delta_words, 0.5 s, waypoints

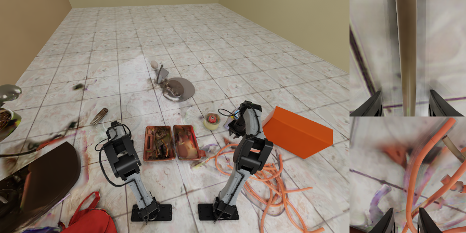R 378 715 445, -1 100 0, 66 1 -75, 23. L -280 828 384, 0 100 -1, 99 0 15, 44. Camera 841, 2 77 64, 100 -3 0

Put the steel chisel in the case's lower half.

R right 0 close 1 L up 1 close 44
